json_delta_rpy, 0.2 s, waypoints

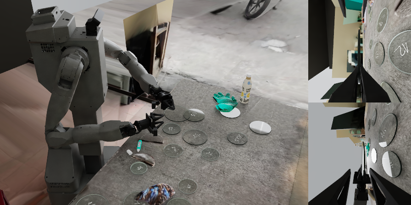R 495 -231 142, 89 45 0, -1 0 -100, 46. L 566 -102 128, 52 -85 -4, -3 2 -100, 5. Base. Camera 473 -1756 1304, -1 83 -56, 100 2 0

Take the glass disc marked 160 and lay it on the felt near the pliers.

{"right": {"grip": 0.52}, "left": {"position": {"x": 1.9, "y": -30.8, "z": 13.0}, "rotation": {"roll": -0.6, "pitch": -0.5, "yaw": -2.5}, "grip": 0.00}}
